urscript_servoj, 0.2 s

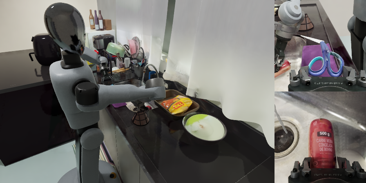R joints -162 -82 85 88 128 -9 40, 509 88 -132, 43 25 -87, 50 -87 -1, 55. L joints 72 14 3 -94 -67 -37 76, 277 310 81, -10 -87 -47, -99 13 -2, 71. Camera -102 -878 758, 41 76 -51, 88 -48 0
servoj([-2.8225, -1.4253, 1.4806, 1.5388, 2.2324, -0.1600, 0.6947]) # right
rq_move(117) # right
servoj([1.2615, 0.2456, 0.0584, -1.6323, -1.1760, -0.6505, 1.3348]) # left
rq_move(78) # left

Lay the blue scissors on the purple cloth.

servoj([-2.8241, -1.4250, 1.4779, 1.5392, 2.2348, -0.1597, 0.6937]) # right
rq_move(146) # right
servoj([1.3058, 0.1121, 0.0429, -1.5623, -1.1037, -0.6547, 1.3344]) # left
rq_move(110) # left
